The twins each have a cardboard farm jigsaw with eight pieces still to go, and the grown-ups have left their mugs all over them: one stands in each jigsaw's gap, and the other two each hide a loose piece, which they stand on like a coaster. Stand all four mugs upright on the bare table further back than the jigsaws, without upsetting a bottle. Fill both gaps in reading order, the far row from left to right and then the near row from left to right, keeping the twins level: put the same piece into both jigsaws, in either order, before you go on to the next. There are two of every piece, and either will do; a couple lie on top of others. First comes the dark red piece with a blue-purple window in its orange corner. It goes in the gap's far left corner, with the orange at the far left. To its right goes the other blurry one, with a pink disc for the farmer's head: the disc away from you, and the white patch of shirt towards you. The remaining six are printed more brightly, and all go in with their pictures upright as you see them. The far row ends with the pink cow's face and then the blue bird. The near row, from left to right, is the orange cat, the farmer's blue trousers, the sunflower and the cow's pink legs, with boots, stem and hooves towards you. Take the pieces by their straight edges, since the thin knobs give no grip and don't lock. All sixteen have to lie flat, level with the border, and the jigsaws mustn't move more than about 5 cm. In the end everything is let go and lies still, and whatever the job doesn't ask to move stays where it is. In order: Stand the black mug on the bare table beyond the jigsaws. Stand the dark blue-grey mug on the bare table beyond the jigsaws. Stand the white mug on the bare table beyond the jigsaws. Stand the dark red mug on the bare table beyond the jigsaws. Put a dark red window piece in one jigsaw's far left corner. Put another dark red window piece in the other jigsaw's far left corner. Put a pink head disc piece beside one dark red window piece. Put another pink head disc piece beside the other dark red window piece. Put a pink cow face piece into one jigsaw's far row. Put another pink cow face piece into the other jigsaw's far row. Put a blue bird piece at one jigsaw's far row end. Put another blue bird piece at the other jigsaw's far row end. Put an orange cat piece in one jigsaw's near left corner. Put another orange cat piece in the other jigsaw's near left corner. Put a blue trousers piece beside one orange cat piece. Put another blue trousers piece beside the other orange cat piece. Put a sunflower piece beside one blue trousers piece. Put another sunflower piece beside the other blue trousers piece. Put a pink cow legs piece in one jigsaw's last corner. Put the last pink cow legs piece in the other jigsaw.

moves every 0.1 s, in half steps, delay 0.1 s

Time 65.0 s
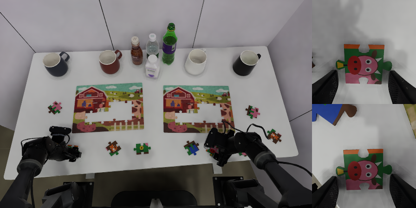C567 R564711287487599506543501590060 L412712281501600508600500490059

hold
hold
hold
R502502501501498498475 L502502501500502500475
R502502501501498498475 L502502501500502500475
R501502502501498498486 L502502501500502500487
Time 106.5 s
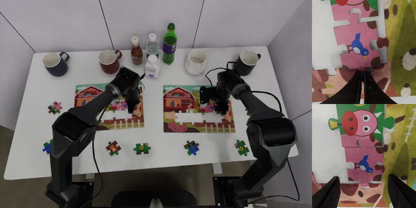C567 R570708335511599494502506600055 L477711336499600497506503600002

L499508502
L493506502
L489506501
L485506502
L481506503
L479506502
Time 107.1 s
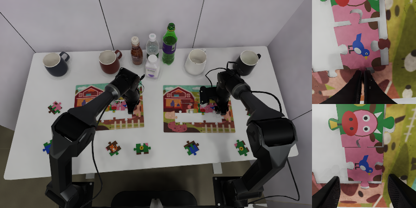C567 R570708335511599494502506600055 L477711335499600498506502600002

L475508501499498502500
L475506501
L477506502
L481506503
L482506504
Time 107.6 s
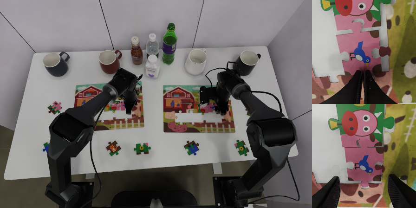C567 R570708335511599494502506600055 L475711335499600498505502600002

L485502502
L487496503
L485484502
L485472500
L485472496502500499500
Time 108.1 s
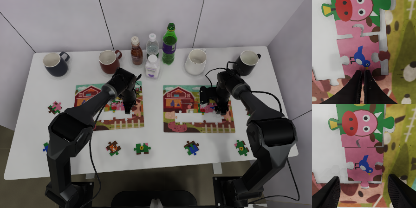C567 R570708335511599494502506600055 L473711335498600498505503600002

L485478496507500498500
L486486498507500498500
L491494502
L496496507
L498494508
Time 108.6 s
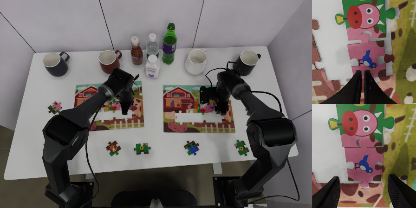C567 R570708335511599494502506600055 L471708333498600498506502600002

L496494507
L496494507
L496496505
L499498504
hold
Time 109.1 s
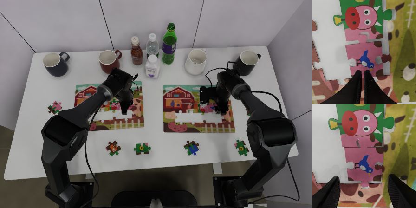C567 R570708335511599494502506600055 L471707334499600500505500600002

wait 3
R500488500 L500492500
R500474500 L500486500502500499500
R530470479507534498500 L499468489507506498506
R563472459513570497500 L495454480509510496506
R589486441518602496500 L486468444508526502515
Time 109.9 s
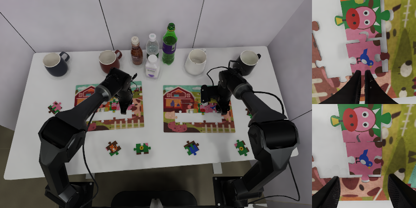C567 R573704332511599495516503599055 L470703333500600503507497600005

R600498436519616497500 L484488413507542506514
R604504439523618498500 L482504391505552512520
R604504439525620499500 L483510388505556512514
R604504439525620501500 L480510389503556513520
R604504439524620502500 L480510389503556513514
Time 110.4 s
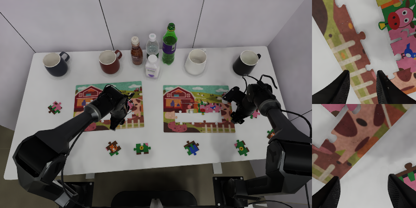C567 R592703320510600499579493561055 L465702314496600506535496594034

R604504439524618504505 L480510389503556513520
R599504440523618506505 L480508389501556513514
R597506439523620508500 L483514396501552513516
R597506439525620509500 L483520404501548513510
R587514445522608510500 L490526437502532509506
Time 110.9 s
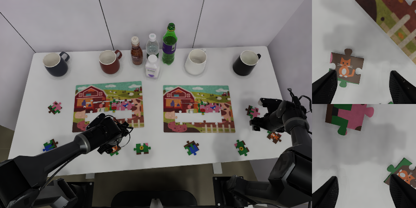C567 R615704307510599505598491481060 L460703291490599509568500573064

R577524453520596510500 L495528465501520504500
R549526472515564506500 L501522488501508502500
R525528486507536504500 L504516495
R506524493503516503500 L503510497
R499518496501506502500 L501508496
